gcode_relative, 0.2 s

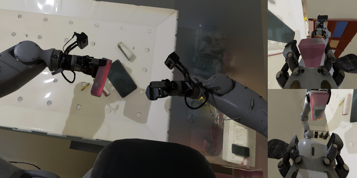R 365 0 288, -18 98 7, 1 7 -100, 104. L 426 169 280, 9 -97 -23, -1 -23 97, 88. Camera 191 23 879, 27 4 -96, 15 -99 0

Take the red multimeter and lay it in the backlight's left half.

T1 G91 G1 X2.0 Y-8.9 Z-0.6 A0.0 B0.0 C0.0 S104.9
T2 G91 G1 X0.9 Y27.8 Z-3.4 A4.9 B-0.2 C0.0 S76.8
